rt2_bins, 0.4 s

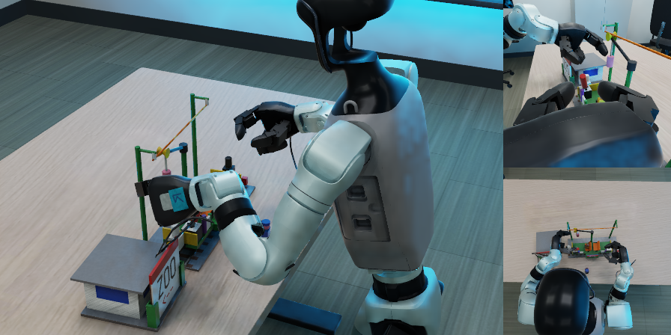R 270 -122 181, 25 96 -16, 97 -25 1, 28, tips -11 64 126, -11 99 124, -47 42 56. L 330 52 156, 40 -86 -33, 91 42 -1, 78, tips 17 34 126, 18 124 132, 46 40 54. Camera -291 1056 861, 37 -79 -50, -91 -42 0

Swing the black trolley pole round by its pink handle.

0 128 128 128 128 128 128 164 128 128 128 128 128 128 128 128 128 131 127 129 130 127 128 133 126 138 129 126 120 128 128 128 128
